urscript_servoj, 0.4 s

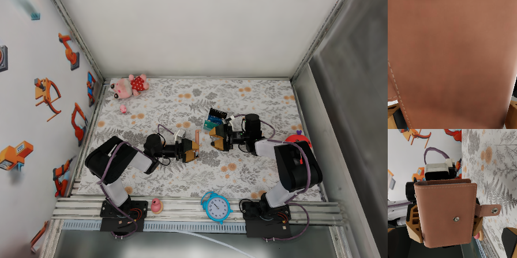R joints 13 96 36 29 -76 62, 278 -77 141, -1 99 -13, -4 -13 -99, 92. L joints -34 103 24 76 57 -88, 219 -6 139, 0 -100 -1, 2 -1 100, 78. Camera -118 -12 946, 48 2 -87, 2 -100 -1
servoj([0.2243, 1.6717, 0.6334, 0.4998, -1.3210, 1.0740]) # right
rq_move(1) # right
servoj([-0.5931, 1.8063, 0.4276, 1.3318, 0.9987, -1.5384]) # left
rq_move(42) # left

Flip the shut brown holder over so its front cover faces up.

servoj([0.2507, 1.7947, 0.5801, 0.9747, -1.3006, 1.3511]) # right
rq_move(0) # right
rq_move(55) # left
